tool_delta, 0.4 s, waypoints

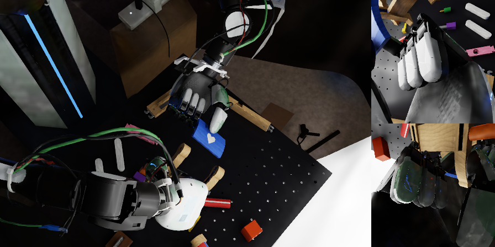R -33 746 233, 8 44 89, -77 -54 34, 15, tips 39 92 68, 39 52 73, 24 75 5, 40 72 -8, 55 70 -20. L 49 749 314, 35 3 -93, -68 70 -23, 5, tips 18 -88 78, 18 -55 78, 14 -73 18, 31 -73 7, 48 -74 -3. Camera 913, 0 91 41, 100 0 0

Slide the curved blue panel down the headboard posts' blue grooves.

R500500500500500500485 L504495505502503504495t500500500i500500500
